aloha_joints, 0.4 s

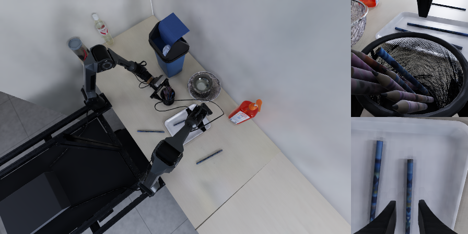R joints 25 120 -89 1 60 17, 403 -181 57, 3 0 -100, -3 -100 0, 25. L joints -5 122 -57 81 -60 -29, 373 64 67, 23 -88 -41, -97 -26 0, 86. Camera 191 -265 911, 16 21 -97, 79 -61 0
[-0.084, 2.138, -0.987, 1.417, -1.039, -0.497, 0.86, 0.434, 2.095, -1.546, 0.010, 1.046, 0.300, 0.25]

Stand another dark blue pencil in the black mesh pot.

[-0.084, 2.138, -0.987, 1.417, -1.039, -0.497, 0.70, 0.428, 2.102, -1.550, 0.023, 1.074, 0.300, 0.26]
